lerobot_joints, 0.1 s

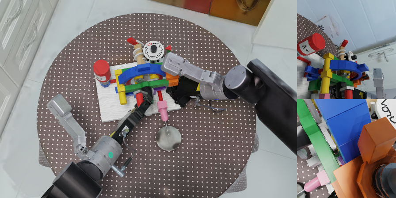R joints 64 35 -89 -69 45 18 35, 504 -43 25, 19 63 -75, 96 -27 1, 0. L joints 7 21 31 -122 -84 3 34, 420 27 155, 82 -44 -37, 13 -49 86, 34. Camera 123 -6 1075, 32 2 -95, 6 -100 0
{"right_j1.pos": 63.5, "right_j2.pos": 35.0, "right_j3.pos": -88.7, "right_j4.pos": -68.6, "right_j5.pos": 45.0, "right_j6.pos": 18.3, "right_j7.pos": 34.5, "right_grip.pos": 0, "left_j1.pos": 6.7, "left_j2.pos": 21.2, "left_j3.pos": 31.3, "left_j4.pos": -121.7, "left_j5.pos": -84.2, "left_j6.pos": 3.4, "left_j7.pos": 34.5, "left_grip.pos": 49}

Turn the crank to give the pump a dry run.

{"right_j1.pos": 63.1, "right_j2.pos": 34.9, "right_j3.pos": -89.2, "right_j4.pos": -68.4, "right_j5.pos": 44.8, "right_j6.pos": 19.0, "right_j7.pos": 34.6, "right_grip.pos": 0, "left_j1.pos": 6.6, "left_j2.pos": 21.3, "left_j3.pos": 31.0, "left_j4.pos": -121.7, "left_j5.pos": -84.0, "left_j6.pos": 3.0, "left_j7.pos": 34.2, "left_grip.pos": 49}
